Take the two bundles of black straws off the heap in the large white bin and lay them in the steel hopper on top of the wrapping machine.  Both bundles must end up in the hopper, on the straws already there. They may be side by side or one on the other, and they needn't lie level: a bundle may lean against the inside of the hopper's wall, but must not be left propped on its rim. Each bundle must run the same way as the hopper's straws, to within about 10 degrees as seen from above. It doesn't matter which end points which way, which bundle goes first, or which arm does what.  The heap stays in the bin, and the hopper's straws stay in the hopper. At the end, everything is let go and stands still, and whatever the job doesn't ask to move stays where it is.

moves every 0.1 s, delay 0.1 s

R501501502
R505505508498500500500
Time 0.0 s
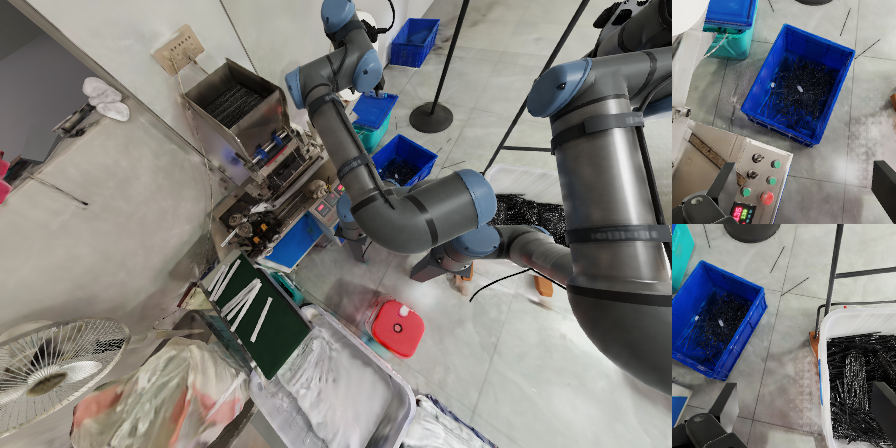C565 R631620385517587547594501465087 L504624433520589542592498461088

R511512518496501500500
R517520528494502499500
R524528536493502499500
R532538541492502500500
R540549544491503501500
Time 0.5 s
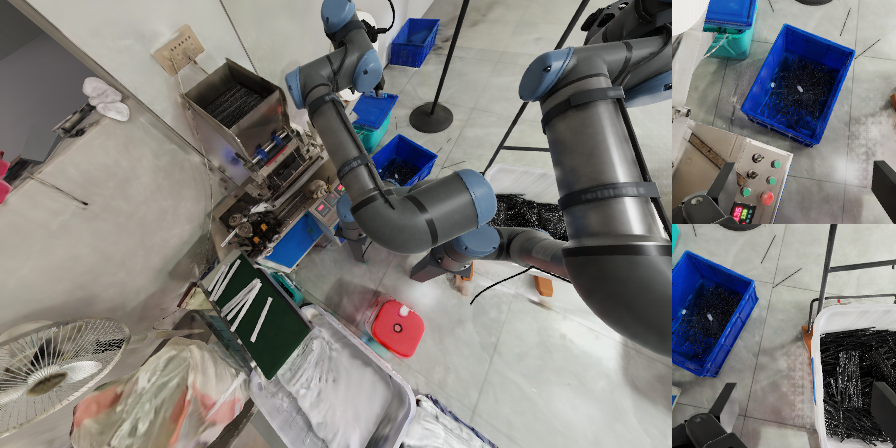C565 R639630398518591538593497463087 L504624433520589542592498461088

R547561545489503501500
R554573543488503501500
R561585537488503502500
R565596529488504503500
R568607519488504504500
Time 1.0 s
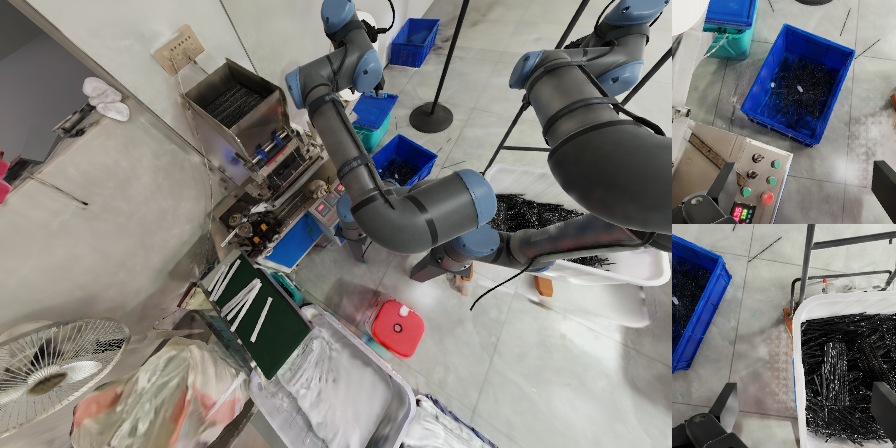C565 R664664415517596520591492459087 L504624433520589542592498461088

R569616509487504505500
R567623496488504506500
R563626484489504507500
R556627472490503508500
R548625463491503508500
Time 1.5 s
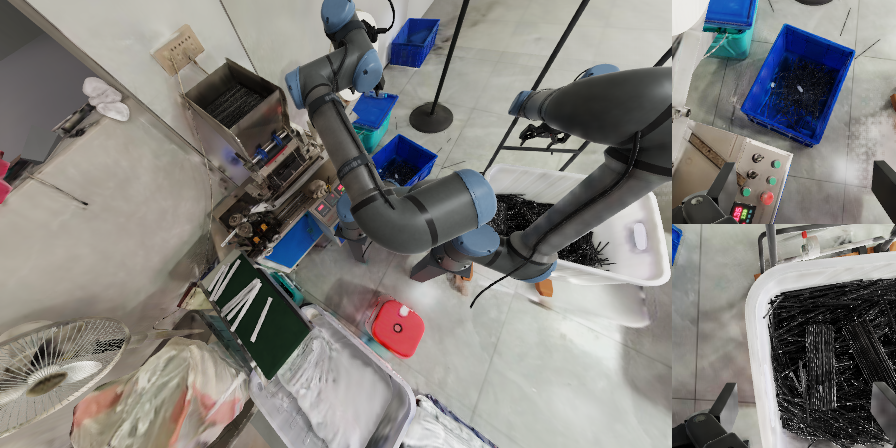C565 R693719413508600501589493455087 L504624433520589542592498461088

R539620456491503508500
R530612452493503507500
R521600452494503507500
R513586455495503506500
R508569462496502505500
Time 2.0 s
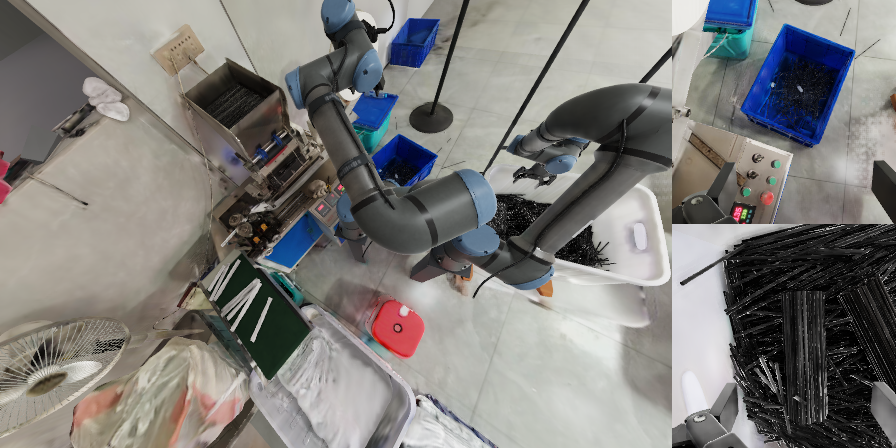C565 R706768392496599489587498451087 L504624433520589542592498461088

R505551470497501504500
R502531481499501503500
R501514492
R500504499
hold
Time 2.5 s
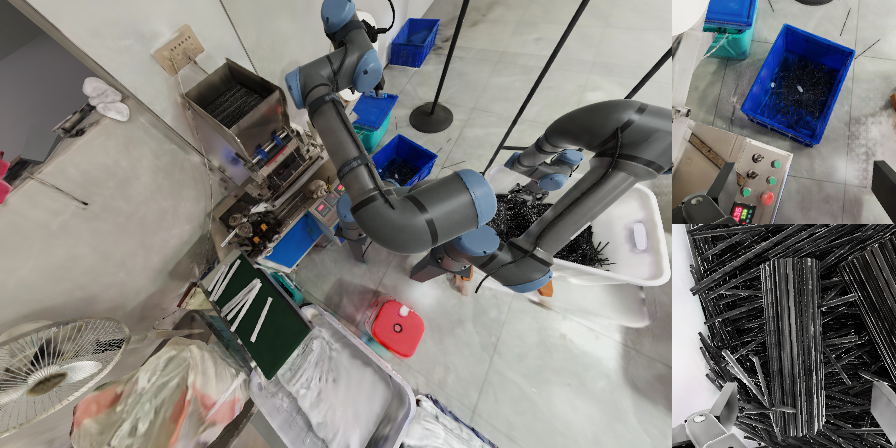C565 R707782384492599487587500450087 L504624433520589542592498461088

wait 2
R494529487498498501500
R480580461494495503500
R472599447492494504500
R479565462494497503500
R493519487
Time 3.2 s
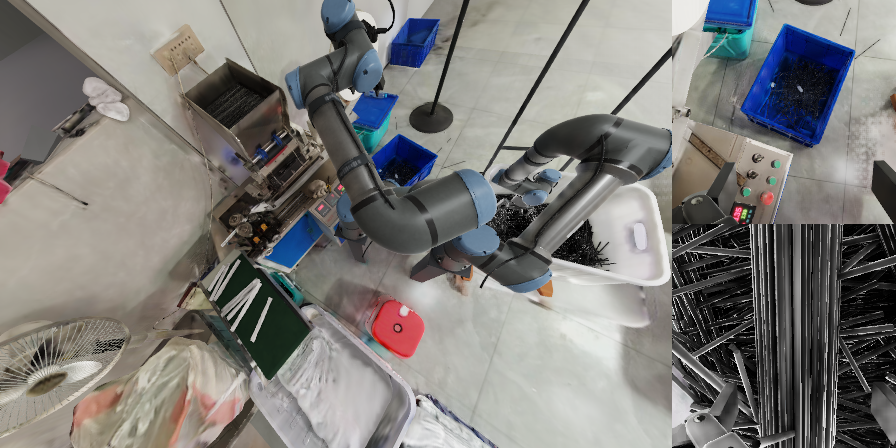C565 R700808370489597479589500455087 L504624433520589542592498461088

hold
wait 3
R499505498
R498511498
R498516497
R498517497
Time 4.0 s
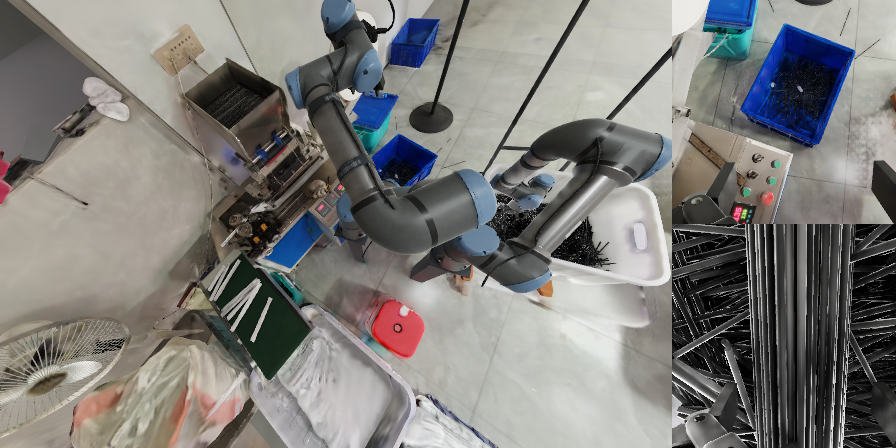C565 R699811369489597479589500454087 L504624433520589542592498461088

R498517496
R498517496
R498516496
R498515497
R498514497
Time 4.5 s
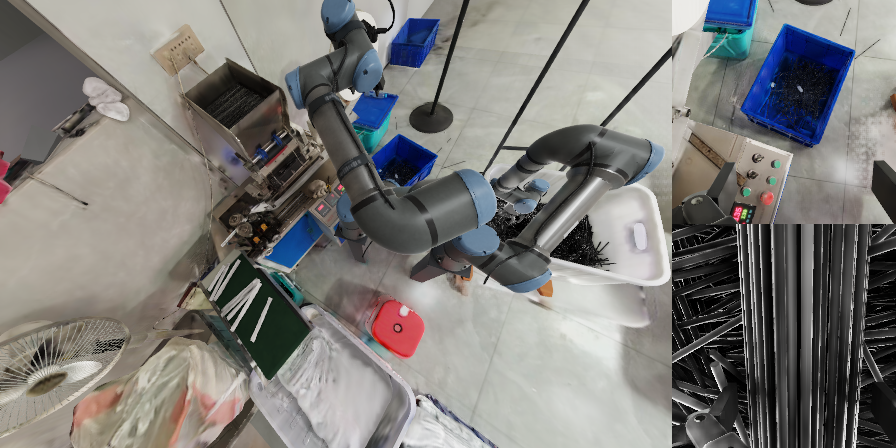C565 R698819368489597479589500454087 L504624433520589542592498461088

R499514497
R499512497
R499510498
R499506499500499500460
R500504499500499500460
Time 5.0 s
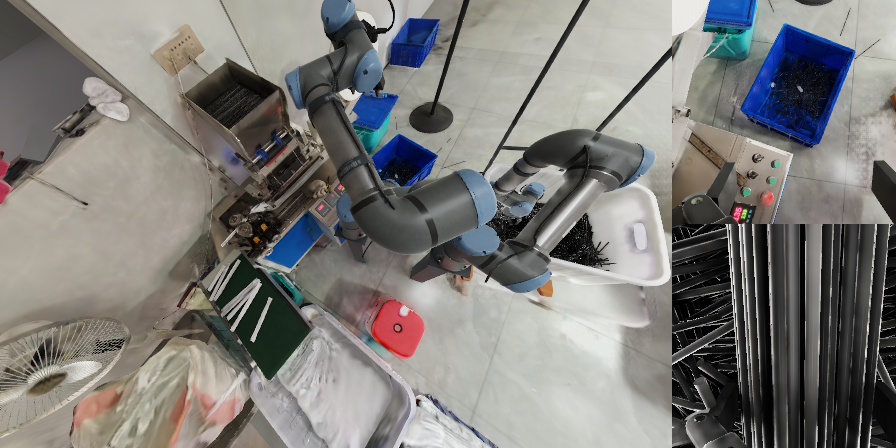C565 R698823367489597479589500454087 L504624433520589542592498461088

R500501500500499500460
R500501500500500500460
R499496500500500500460
R499492500500500500460
R499477500500500500460
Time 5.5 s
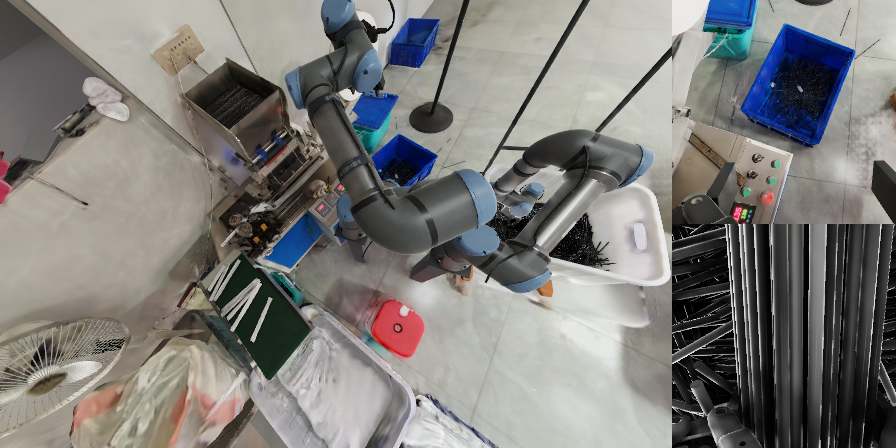C565 R698823367489597479589500455072 L504624433520589542592498461088

R500465501
R499448501
R499440501501500501490
R497433502503501503490
R495434503505502505490
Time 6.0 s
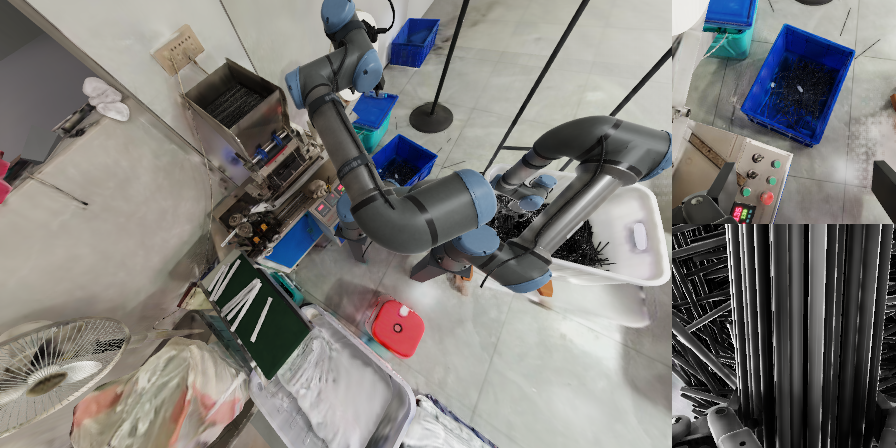C565 R697801367488597480589502455072 L504624433520589542592498461088

R491435504506502506490
R488436505507502507490
R482437507508502508490
R477438508508503509490
R470442510508503509490
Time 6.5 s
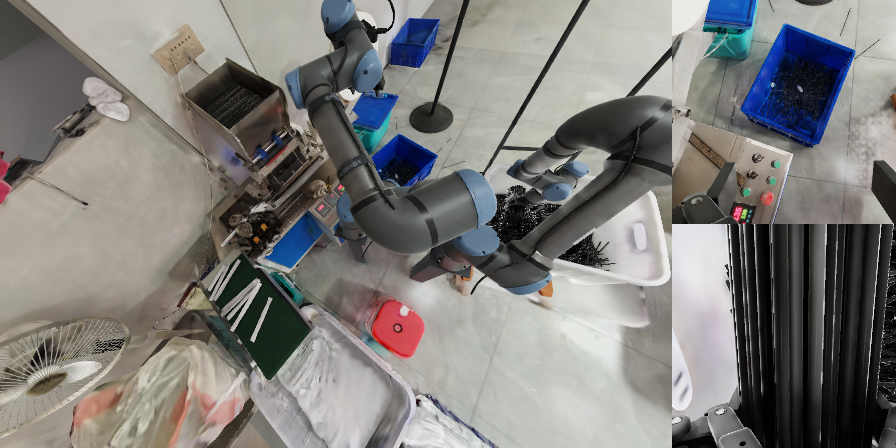C565 R691772369476597491586517452072 L504624433520589542592498461088

R467444511509503509490
R462448513510503510490
R459449514510504511490
R456452515510504511490
R455453515510504511490
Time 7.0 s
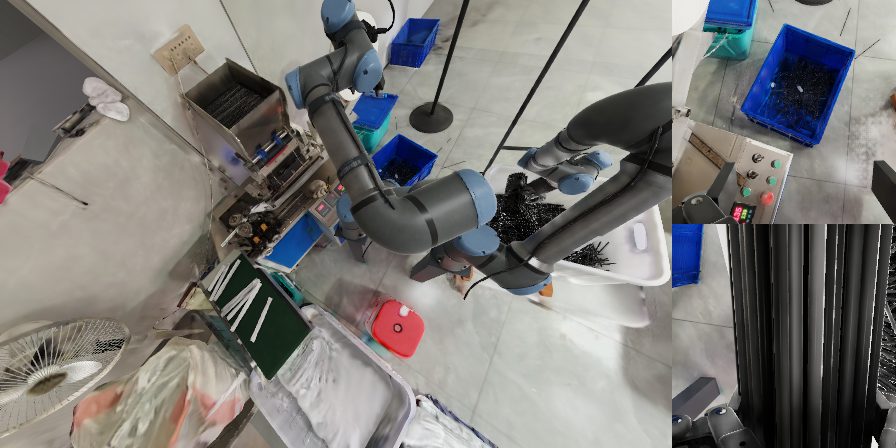C565 R674749375461592507579538451072 L504624433520589542592498461088

R453455516510503511490
R452455515510503512490
R451456516511504511490
R452456516511504511490
R451457517511504511490
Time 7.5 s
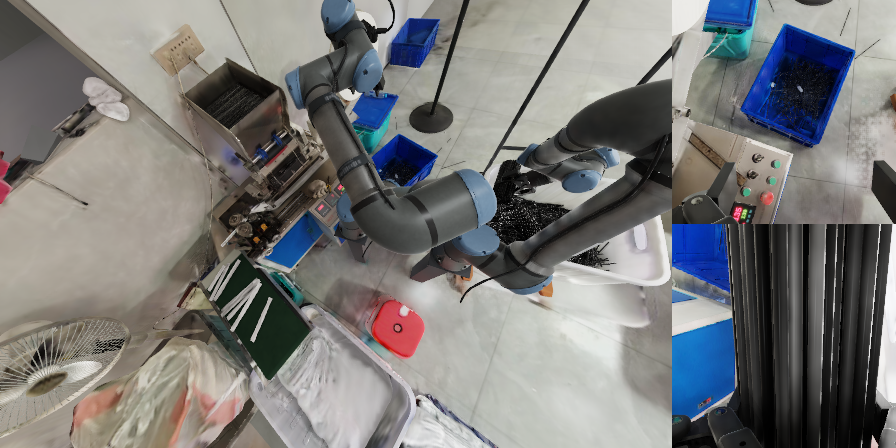C565 R652729382446581524567558455072 L504624433520589542592498461088

R452457516510503511490
R450458516510504511490
R451458516510503511490
R450459517510503511490
R451459516510503510490
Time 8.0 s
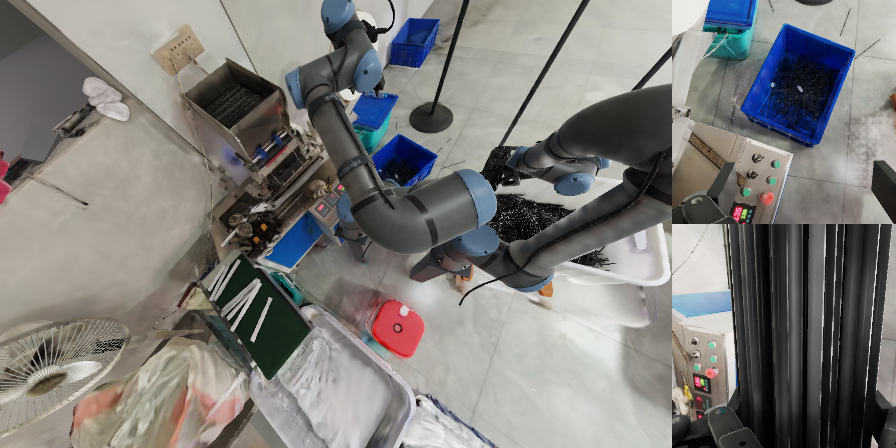C565 R630710389435565539553576462072 L504624433520589542592498461088

R450459516509503509490
R450458516508503509490
R450458516507503508490
R450459515507503508490
R455463513506502506490
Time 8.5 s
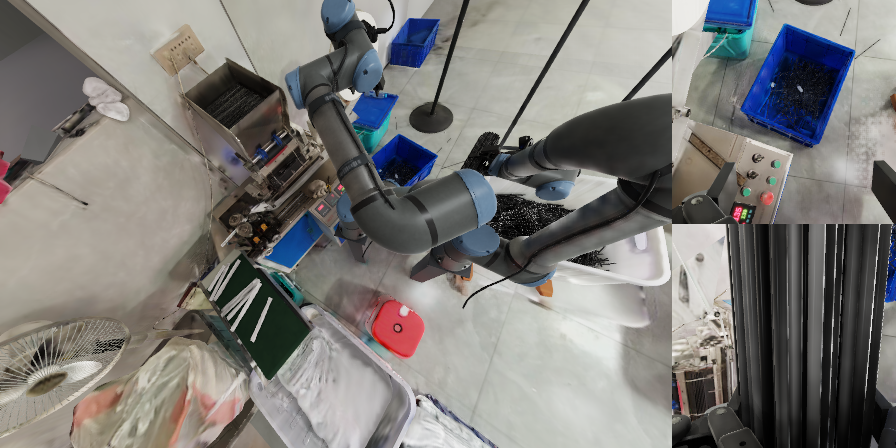C565 R608691397430551550541586470072 L504624433520589542592498461088

R460467512505501505490
R471476509503501503490
R478482507502500503490
R489491503
R495496501
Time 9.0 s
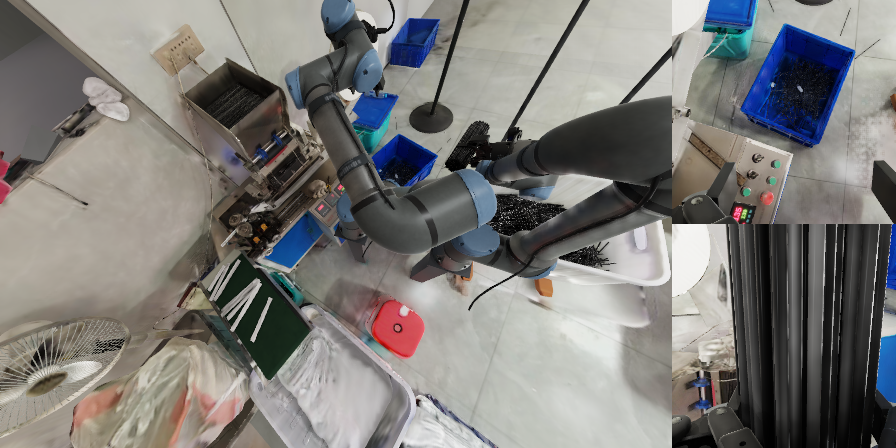C565 R595681401427544553535590473072 L504624433520589542592498461088

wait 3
L506503502499502498500
L522510507495506493500
L545521512489512486500
L569530514482518480500
L589538511477521476500
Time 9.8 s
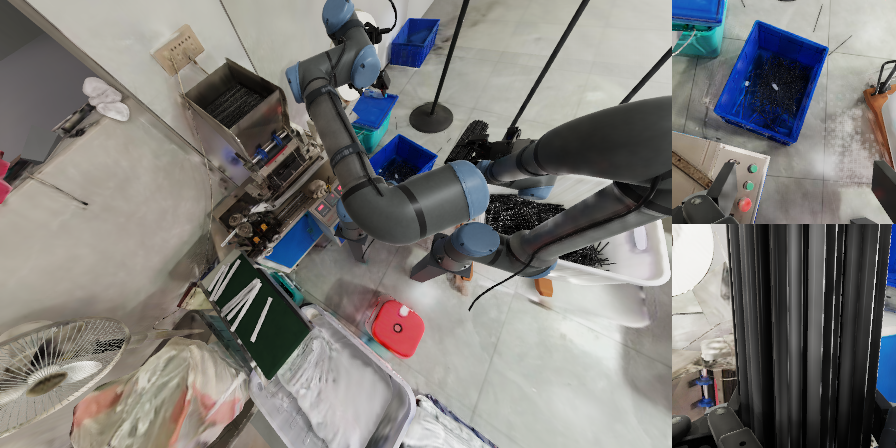C565 R595681401427544553535590474072 L518631436538588528585480451088

L604542504473522474500
L612544495469521474500
L614543485467519476500
L610543478466517479500
L600542473468513483500
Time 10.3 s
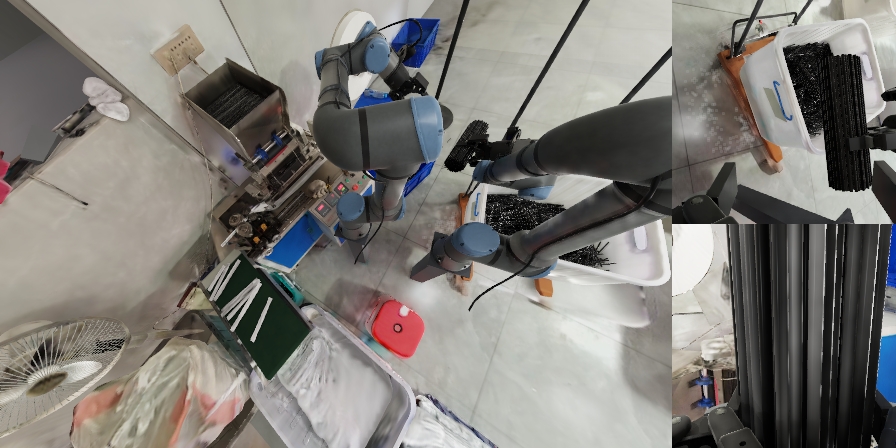C565 R595681401427544553535590474072 L567650433569566472550427452088

L584538472471510488500
L564531475478506492500
L540520483486504496500
L518509493494501498500
L505502499
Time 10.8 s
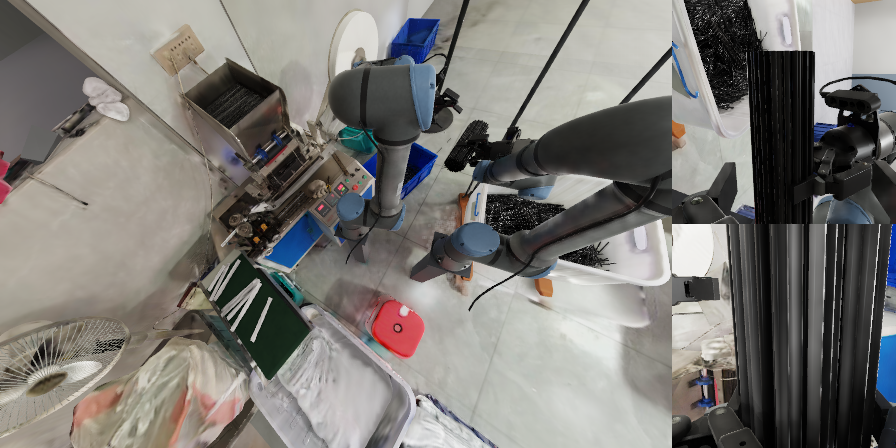C565 R595681401427544553535590474072 L593663424572544447536410474088

hold
hold
hold
R492493505
R483486509
R471476518
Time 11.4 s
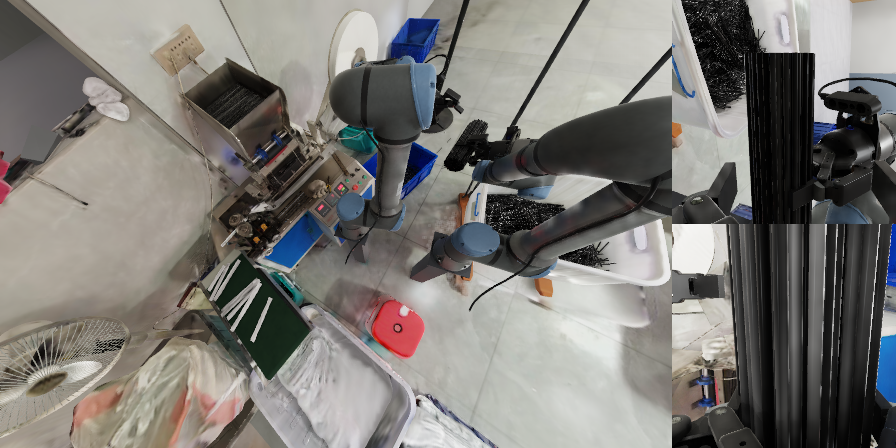C565 R592679402427544552535590474072 L593663424573544447536410474088

R465470524
R464469526
R467472524
R474478520
R478480517
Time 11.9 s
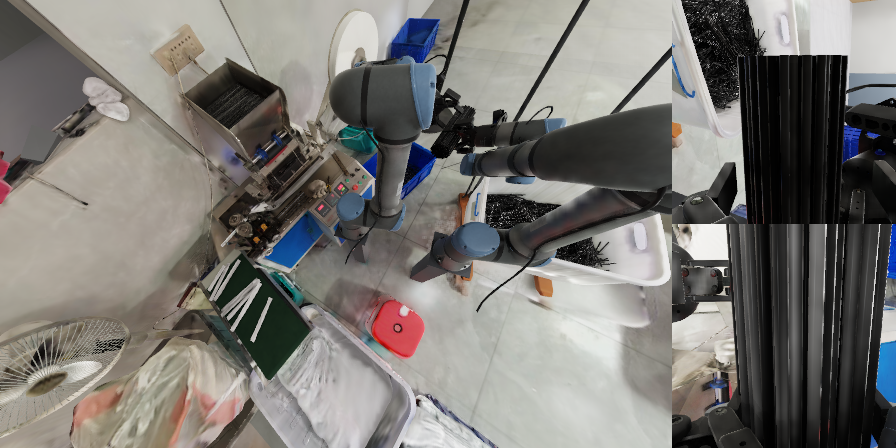C565 R577667412427544552535590474072 L593663424573544447536410474088

R485486512
R489489509
R495495505
R498497503
hold
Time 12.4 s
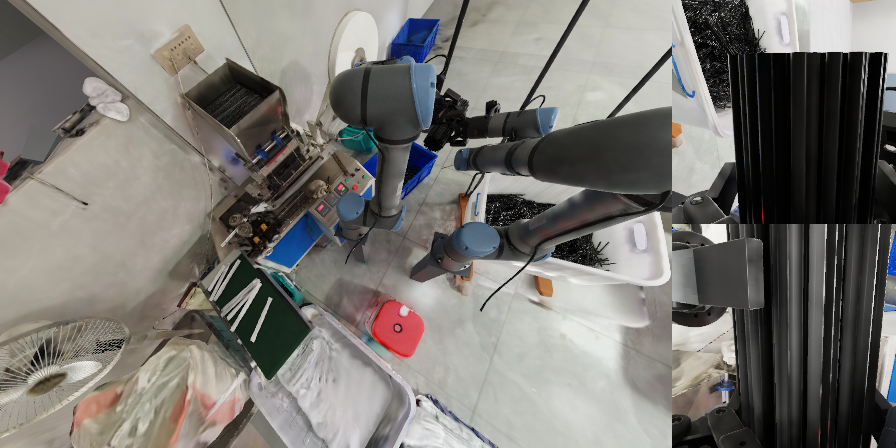C565 R573663415427544552535590474072 L593663424573544447536410474088

hold
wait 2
L500500500500500500460
L500500500500500500460
L500500500500500500460
L500500499500501500460
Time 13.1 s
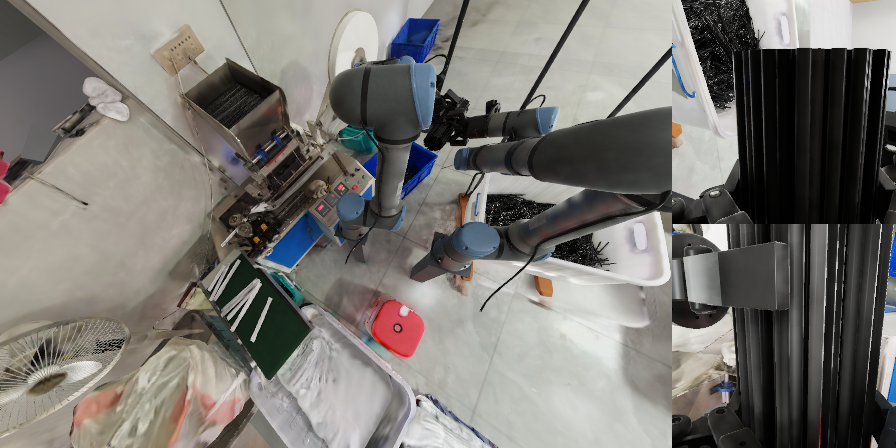C565 R573663416427544553535590474072 L593663424573544447536410474074

L500500499500501500460
L500500499500501500460
hold
hold
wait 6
R500500500500499500516
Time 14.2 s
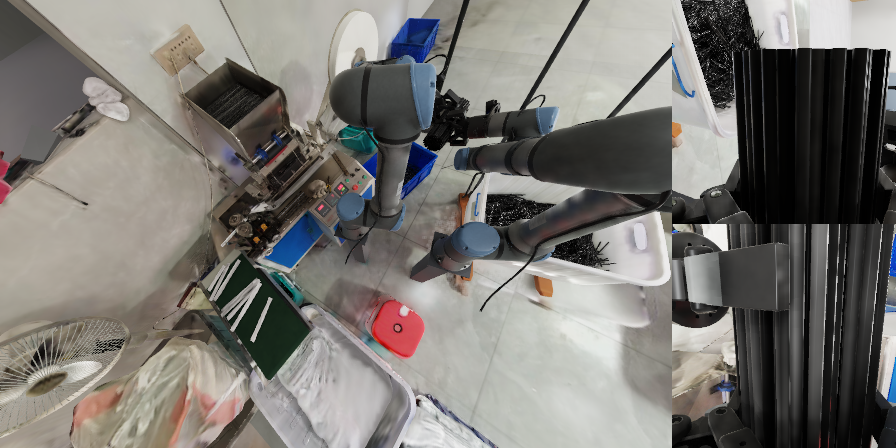C565 R573663416427544553535590474072 L593663424573544447535410474074

R500499500500499500516
R501499500500500500516
R501500499500501500512
R506497496
R510493492
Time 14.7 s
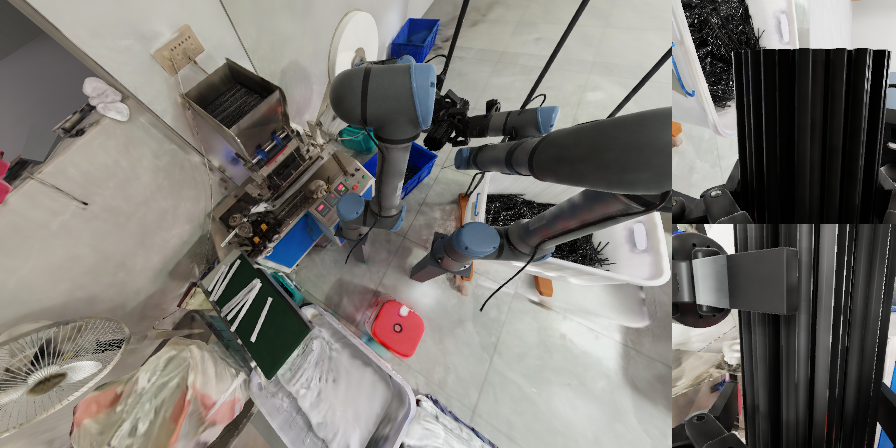C565 R573662415427544553535590474088 L593663424572544447535410474074

R519485486
R525480482
R530476478
R531475477
R527478480
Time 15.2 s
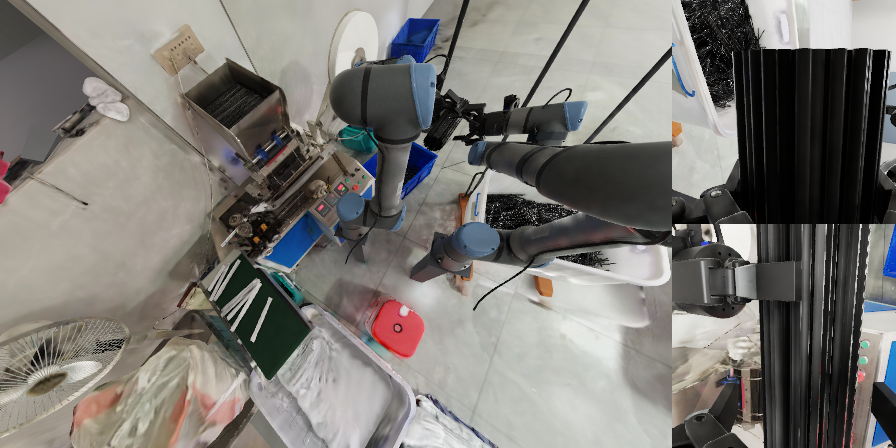C565 R584653407427544552535590474088 L593663424572544447535410474074

R522482484
R512491491
R505496496
hold
hold
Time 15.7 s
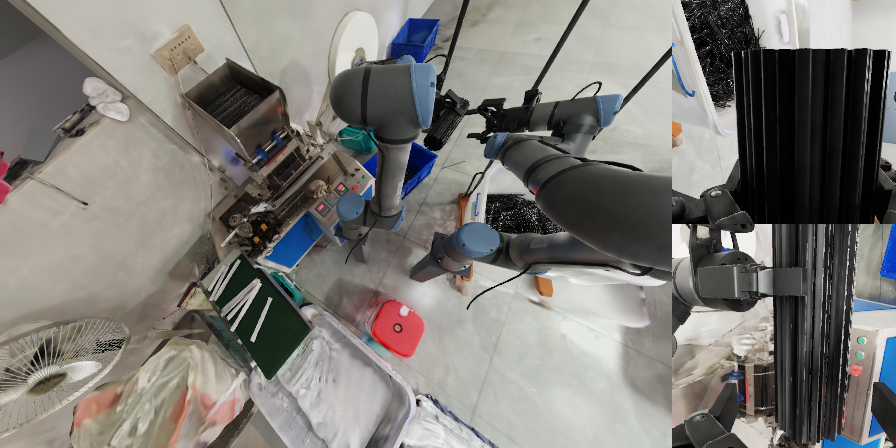C565 R590649403427544553535590474088 L593663424572544447535410474074

L492495500501500501490
L484490500501500502490
L469481501503500504490
L462476501504500505490
L451470501507500508490
L447467501508500509490
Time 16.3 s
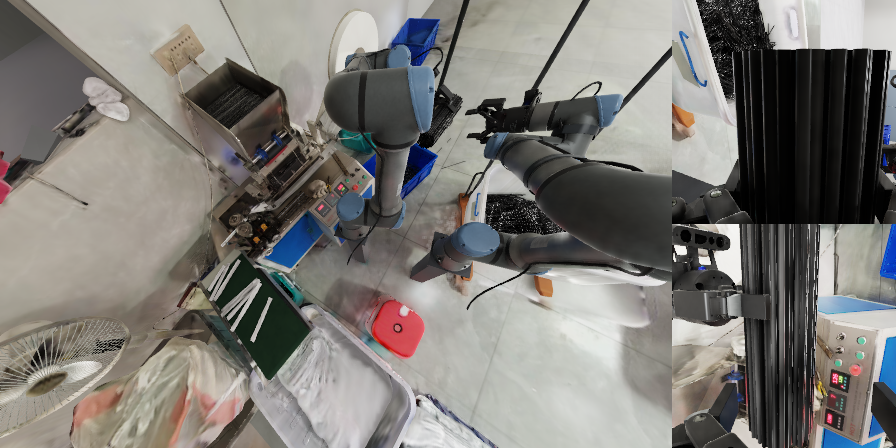C565 R590649403427544553535590474088 L580655424569551448541414470074

L443465501510501511490
L443465501510501511490
L443466501511501513490
L443466501511500513490
L443466501511501514490
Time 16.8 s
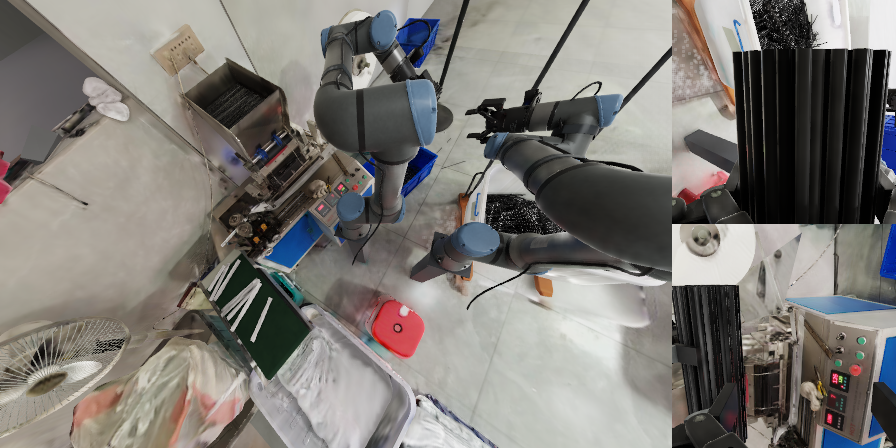C565 R590649403427544553535590474088 L555640424557571457555429456074

L442466501512501514490
L442466501512501515490
L443466501513501515490
L443465501512501515490
L443465501513501515490
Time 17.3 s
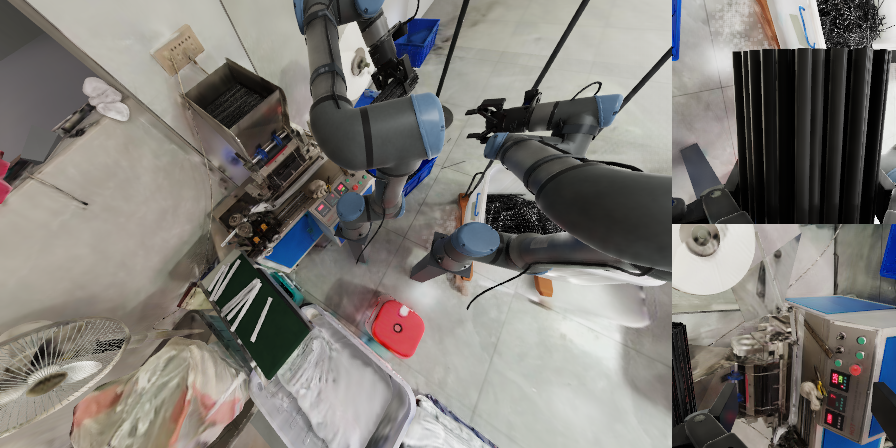C565 R590649403427544553535590474088 L529624425537588471568453444074

L442465501513501516490
L443466501513501516490
L442465501512501515490
L442465501512501514490
L442465501512501514490
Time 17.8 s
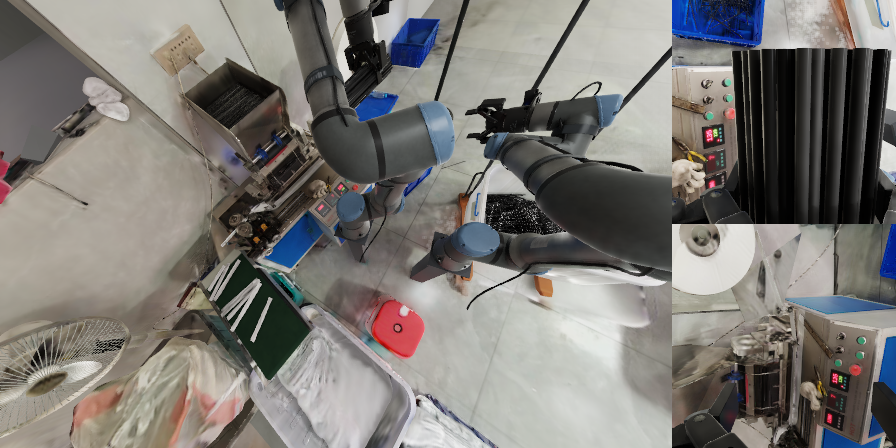C565 R590649403427544553535590474088 L502609425515598489575482436074

L443465501512501514490
L443465501511501513490
L443465501510501512490
L443465501509500511490
L443464500509500511490
